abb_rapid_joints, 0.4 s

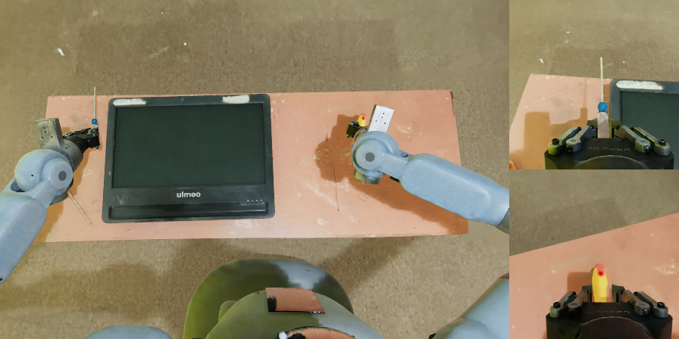R joints 16 40 -69 107 129 -3 68, 538 -220 70, 51 -14 -85, -25 -97 1, 28. L joints 9 1 43 -104 -105 27 -23, 487 496 113, 58 7 -81, 13 -99 0, 16. Camera 163 60 1095, 23 1 -97, 4 -100 0
T_ROB_R: MoveAbsJ [16.0,40.4,-69.3,106.6,128.7,-3.5,68.4], vmax, fine, tool0;
T_ROB_R: g_MoveTo 27.7;
T_ROB_L: MoveAbsJ [8.9,0.9,42.7,-104.5,-105.3,27.1,-23.3], vmax, fine, tool0;
T_ROB_L: g_MoveTo 16.4;

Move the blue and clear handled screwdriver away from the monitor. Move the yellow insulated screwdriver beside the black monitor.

T_ROB_R: MoveAbsJ [14.5,56.4,-67.3,103.7,130.1,5.4,78.5], vmax, fine, tool0;
T_ROB_R: g_MoveTo 0.0;
T_ROB_L: MoveAbsJ [11.0,0.6,44.9,-88.4,-100.8,25.1,-10.0], vmax, fine, tool0;
T_ROB_L: g_MoveTo 0.0;
